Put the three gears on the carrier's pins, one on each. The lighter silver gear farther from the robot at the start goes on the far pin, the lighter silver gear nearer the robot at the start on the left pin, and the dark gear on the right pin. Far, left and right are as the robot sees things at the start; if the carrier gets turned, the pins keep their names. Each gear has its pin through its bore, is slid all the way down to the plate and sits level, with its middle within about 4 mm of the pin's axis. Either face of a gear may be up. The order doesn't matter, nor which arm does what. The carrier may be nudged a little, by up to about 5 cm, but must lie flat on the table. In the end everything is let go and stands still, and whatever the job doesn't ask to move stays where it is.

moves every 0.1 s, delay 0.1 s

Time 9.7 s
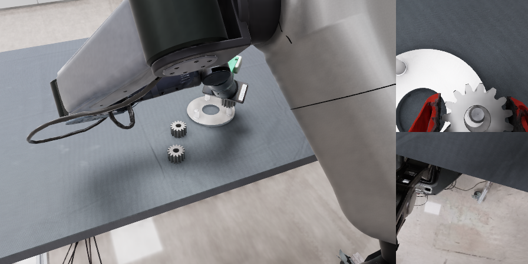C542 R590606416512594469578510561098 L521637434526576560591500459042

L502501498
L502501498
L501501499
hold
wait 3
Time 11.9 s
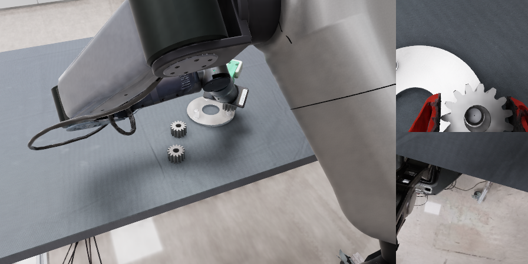C542 R590606416512594469578510561098 L522640433527575560591500458042

L499505500
L500504500
L500504500
L500504500
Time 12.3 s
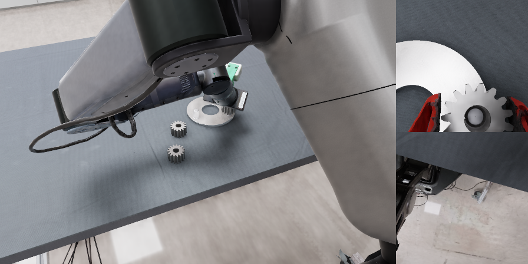C542 R590606416512594469578510561098 L521642433527575560591500459042

L500504500
L500503500
L500503500
L500503500
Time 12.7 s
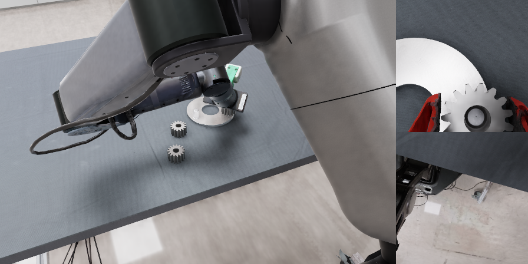C542 R590606416512594469578510561098 L521644433527576560591500459042

L500503500
L500503500
L500503500
L500503500
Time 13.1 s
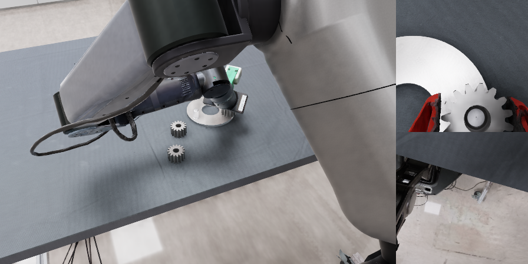C542 R590606416512594469578510561098 L521645433527576560591500459042

L500503500
L500503500
L500503500
L500502500
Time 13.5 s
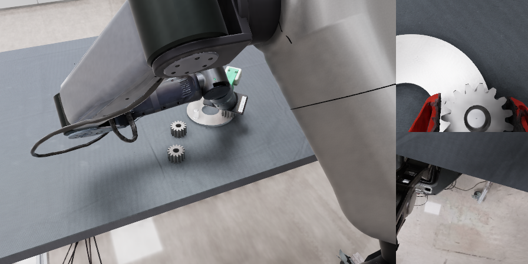C542 R590606416512594469578510561098 L522645433527575560591500459042

hold
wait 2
L499501500500500500514
L500501500500500500513
L500501499500500500511
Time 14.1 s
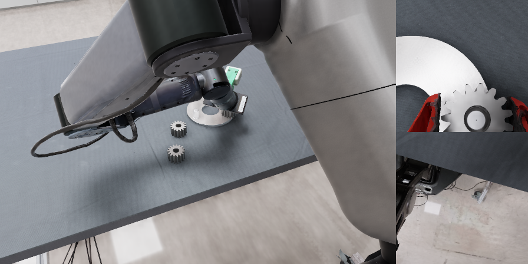C542 R590606416512594469578510561098 L522645434527575560591500458047

L499501498
L499501499
hold
hold
L499490499499499500525
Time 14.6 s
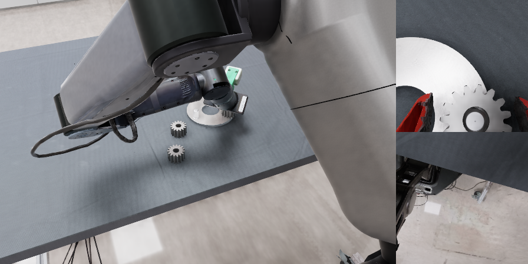C542 R590606416512594469578510561098 L522645434528575560591500458053

L500480499499499500525
L497464497501500500515
L492454495
L487455491
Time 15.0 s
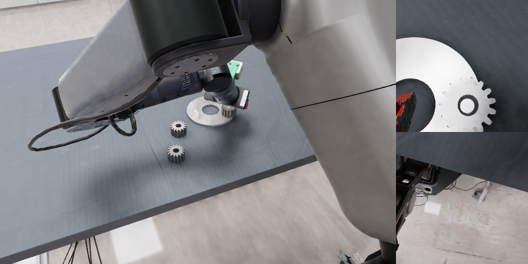C542 R590606416512594469578510561098 L522638431528576559591499459078

L481460489
L485477494
L491490500
L495498502
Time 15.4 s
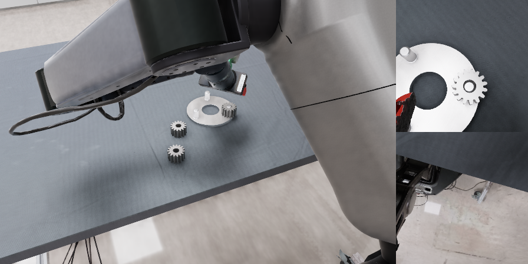C542 R590606416512594469578510561098 L518625426528575560591499458078

L497499501
L497499502
L497499502
L498499501
hold
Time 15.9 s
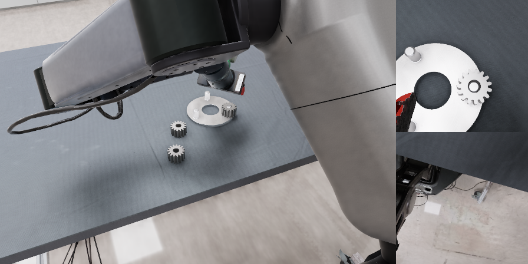C542 R590606416512594469578510561098 L518625427528575560591500459078

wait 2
L496503497
L485511487500496498500
L470521472500491496500
L457531452498489496500
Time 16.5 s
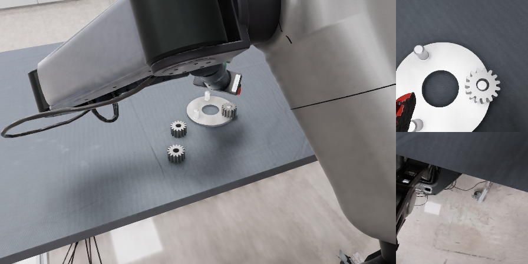C542 R590606416512594469578510561098 L514626426526573563592500462078

L447535435496487498500
L444532424495487501500
L448525419494489503500
L456516422494492503500
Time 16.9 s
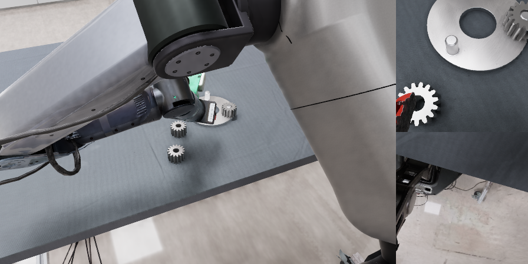C542 R590606416512594469578510561098 L496634407519571568597497476078

L467509435494495504500
L478506454495498503500
L491504476497500501500
L497503490
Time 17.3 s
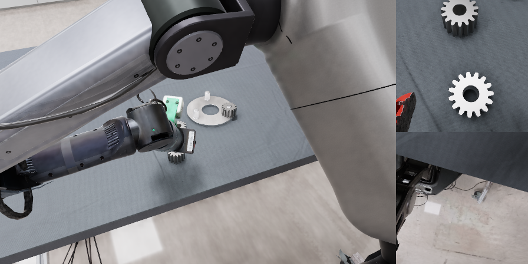C542 R590606416512594469578510561098 L484636387512575565598500482078

L501501497
L502500499
L503500499
L503500499
L502500499
hold
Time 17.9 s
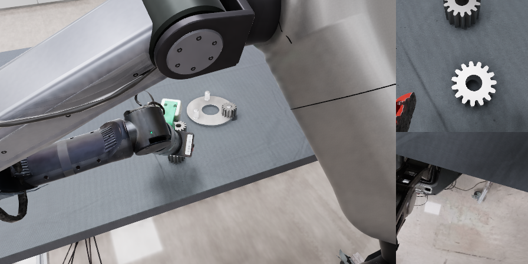C542 R590606416512594469578510561098 L484637386512575565598500481078

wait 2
L501511507500498500500
L502532520500496500500
L504538525500495500500
L506521519
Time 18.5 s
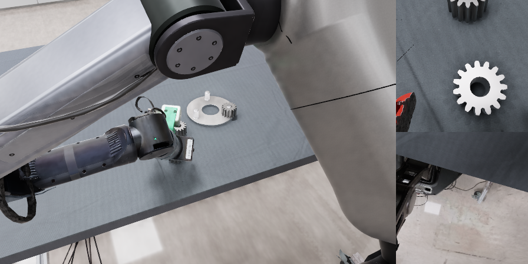C542 R590606416512594469578510561098 L483644389509576564599501485078

L506504510
L501499505
L499499503
L498499502
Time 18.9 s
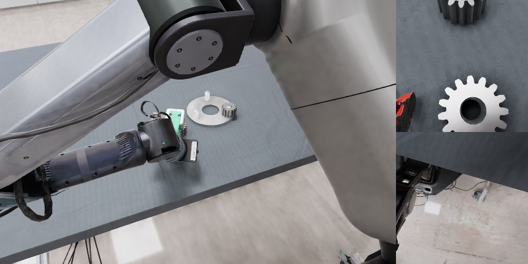C542 R590606416512594469578510561098 L486647392509576565599500486078

L498500502
L499500502
hold
hold
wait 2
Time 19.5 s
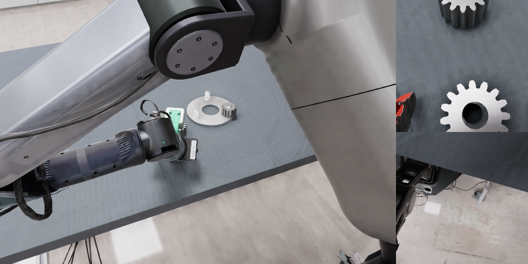C542 R590606416512594469578510561098 L486647392509575565599500486078

L500500500500500500460
L500500500500500500460
L500500500500500500460
L499500500500500500460
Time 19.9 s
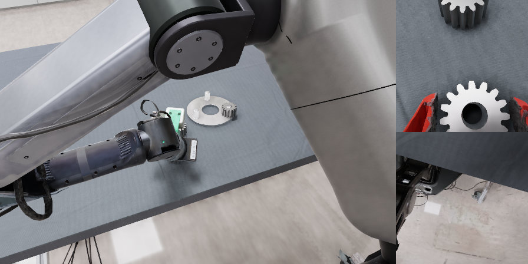C542 R590606416512594469578510561098 L485647393509575565599500486044

L500500500500500500460
L500500500500500500460
L500500500500500500460
L500489500
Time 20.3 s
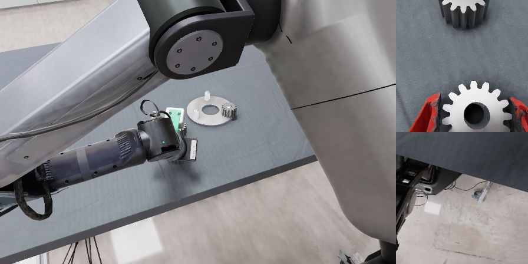C542 R590606416512594469578510561098 L485647393509575565599500486042

L500477500
L502464507
L503457515
L502470514503501500490
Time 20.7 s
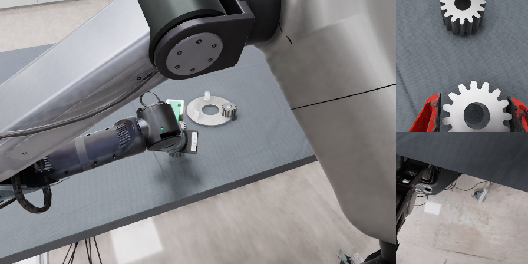C542 R590606416512594469578510561098 L486640392508577563599499488042

L503484511504502500490
L502495504
L502497502
L502497502
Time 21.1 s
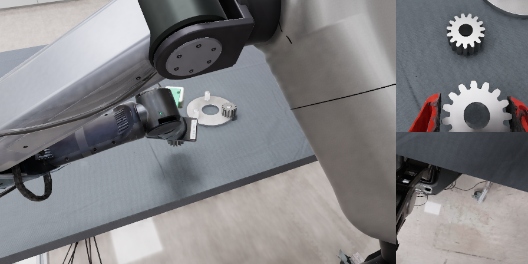C542 R590606416512594469578510561098 L485635395508576564599501487042

L502497502
L502497501
L501498501
hold
hold
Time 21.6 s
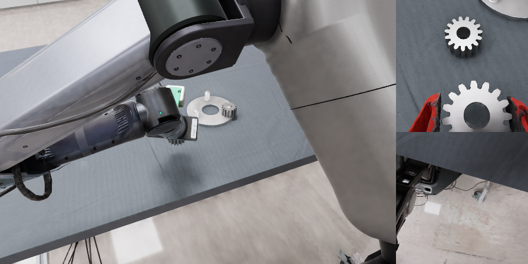C542 R590606416512594469578510561098 L486634395509576565599500486042

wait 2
L502503510
L510507535500503500490
L519507565500506499490
L527495589503508499490
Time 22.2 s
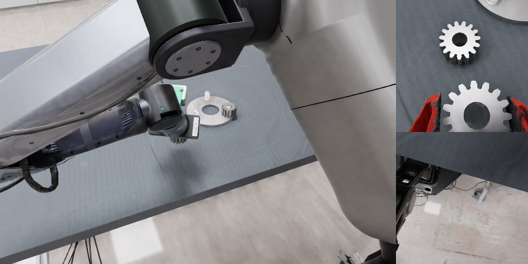C542 R590606416512594469578510561098 L488638401510578562599500484042

L530481593505508500490
L526477570505506500490
L517482537504504500490
L508492512
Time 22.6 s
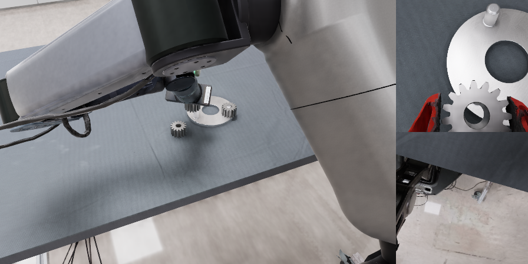C542 R590606416512594469578510561098 L496634428515576563597500477042

L501500502
hold
hold
hold
hold
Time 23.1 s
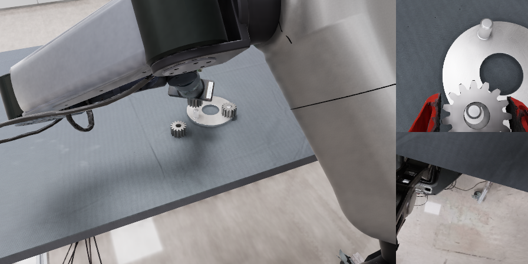C542 R590606416512594469578510561098 L497633430516576563597500476042

hold
L499501500
L499502499
L498503499
L498504499
L498504498
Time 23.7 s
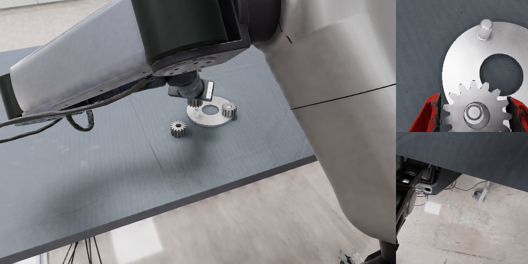C542 R590606416512594469578510561098 L497633430516576563597500475042

L499504498
L500504498
L501504498
L501504498
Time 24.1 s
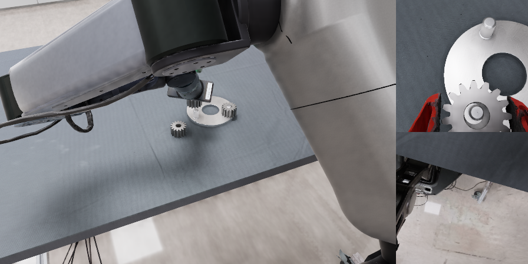C542 R590606416512594469578510561098 L497634430516576564597500476042

L501505498
L501505499
L501505499
L502504499
